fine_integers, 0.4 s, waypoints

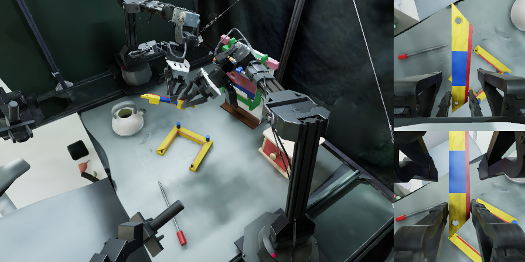R -24 -11 245, -78 14 -61, 38 88 -28, 26. L -55 8 272, -42 -10 -90, 35 90 -27, 48. Camera -311 -529 794, 35 55 -76, 84 -55 -1
-2421,-1105,24462,-5941,-21445,1019,2600,-5509,844,27200,-5742,-26623,2687,4781

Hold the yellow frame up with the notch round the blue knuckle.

-2420,-1106,24460,-5958,-21440,1034,0,-6182,1172,27117,-5917,-26588,2810,4850
